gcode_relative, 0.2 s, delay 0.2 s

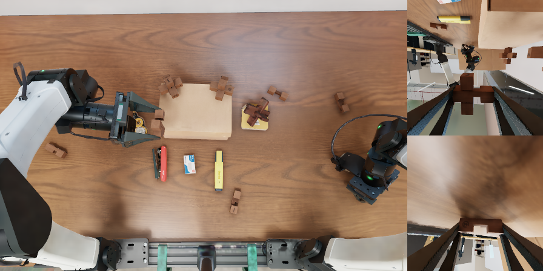R 155 -449 16, -40 -31 -86, 64 -77 -2, 61. L 302 113 197, -5 -96 -26, 100 -5 -1, 61. Camera 145 4 705, 25 1 -97, 0 -100 -1

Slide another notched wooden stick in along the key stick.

T1 G91 G1 X-1.2 Y0.7 Z18.8 A0.1 B0.1 C-0.5 S19.8
T2 G91 G1 X0.0 Y0.0 Z0.0 A0.0 B0.0 C0.0 S20.3
